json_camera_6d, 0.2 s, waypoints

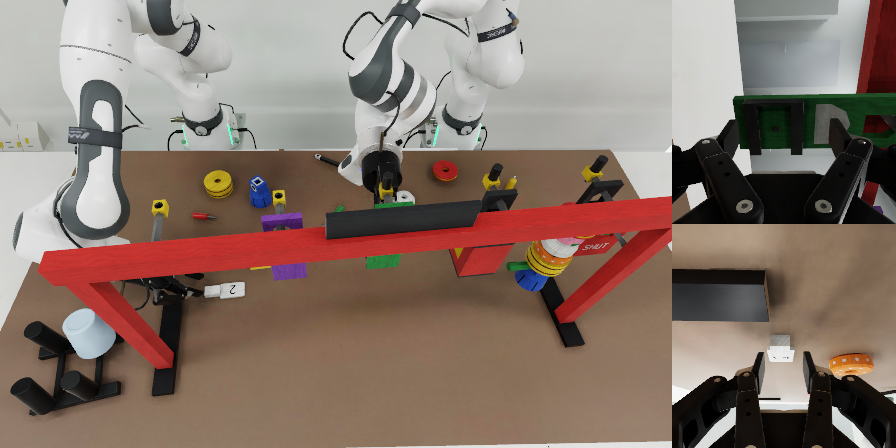R -310 135 928, 67 37 65, -13 -80 59, 41. L 89 16 710, 2 82 -57, -1 -57 -82, 76. Camera 876, 2 -58 -81
{"right": {"position": [-0.310, 0.135, 0.928], "rotation": [-0.734, 0.475, 0.486, -0.128, -0.799, 0.587], "gripper": 0.041}, "left": {"position": [0.089, 0.016, 0.710], "rotation": [1.000, -0.021, 0.009, -0.005, -0.569, -0.822], "gripper": 0.076}}

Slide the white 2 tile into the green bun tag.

{"right": {"position": [-0.309, 0.135, 0.921], "rotation": [-0.748, 0.454, 0.485, -0.120, -0.811, 0.573], "gripper": 0.042}, "left": {"position": [0.092, 0.028, 0.705], "rotation": [1.000, -0.026, 0.014, -0.004, -0.572, -0.820], "gripper": 0.075}}
